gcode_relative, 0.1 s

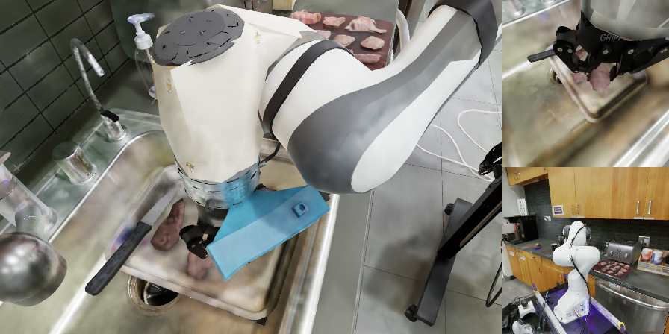R 419 652 -32, 2 3 -100, -37 -93 -4, 47. Camera 252 797 422, 39 -49 -78, -83 -56 -7

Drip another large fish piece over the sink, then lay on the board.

G91 G1 X4.1 Y-15.8 Z13.1 A-0.1 B0.0 C2.4 S6.4
